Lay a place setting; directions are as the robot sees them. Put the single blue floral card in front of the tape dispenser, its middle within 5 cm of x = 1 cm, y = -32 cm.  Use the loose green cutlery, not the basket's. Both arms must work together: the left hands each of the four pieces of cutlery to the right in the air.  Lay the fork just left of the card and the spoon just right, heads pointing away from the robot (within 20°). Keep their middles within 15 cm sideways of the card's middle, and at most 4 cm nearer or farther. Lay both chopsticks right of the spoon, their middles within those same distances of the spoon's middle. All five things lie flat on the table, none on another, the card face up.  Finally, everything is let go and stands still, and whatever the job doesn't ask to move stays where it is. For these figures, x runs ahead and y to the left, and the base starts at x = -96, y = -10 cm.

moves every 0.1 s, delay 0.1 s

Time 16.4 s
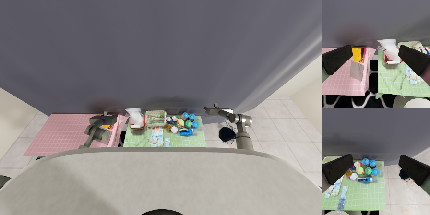C555 R610697382502570572600500498094e612651246 L393706370498569573600505498094e388654234 E500556

hold
hold
L503504500e500500501
L510518497497499499500e502500503
L519535494494499497500e504501506
L528549490493499497500e506501508
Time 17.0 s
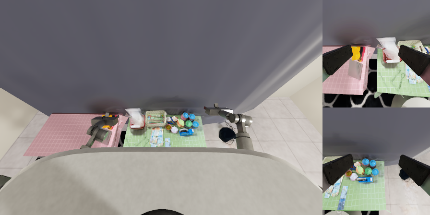C555 R610699390501570572600500499094e613653255 L395714374497571570600503500094e390655240 E500556

L535559483491499497500e508501509
L539567476490500497500e509501511
L541568471490500498500e510501512
L540568465489500499500e510500513
L536565461490501499500e510500514
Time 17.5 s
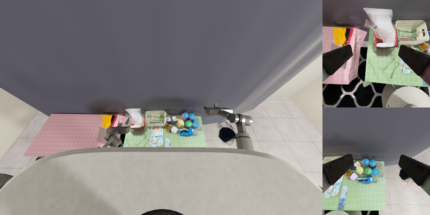C555 R610699390501570572600500499094e613653255 L415748362500583556600498503094e394656245 E500556

L530560458490501500500e510500512
L525552458491502501500e510499512
L519544460492502501500e509499510
L512534466494501501500e508499508
L507525475496501501500e506499506
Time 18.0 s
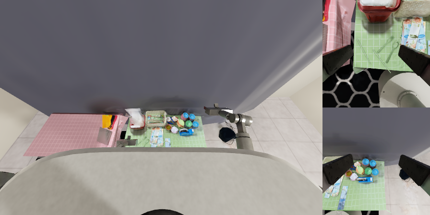C555 R610699390501570572600500499094e613653255 L428777339500591541600499502094e399655251 E500556

L504514486498501501500e503499505
L502504496e501500502
hold
hold
hold
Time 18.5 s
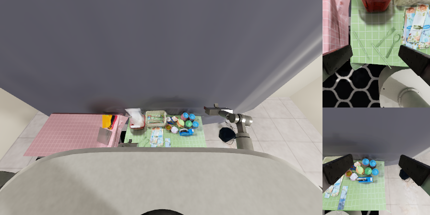C555 R610699390501570572600500499094e613653255 L430782334500592539600500501094e400655253 E500556

hold
R495503500499500501500e499500501
R481514500497498503500e495500505
R463527499494496505500e491499510
R445538496491495507500e487499516
R432545492488494507500e483497521
R423551486486493507500e479496524
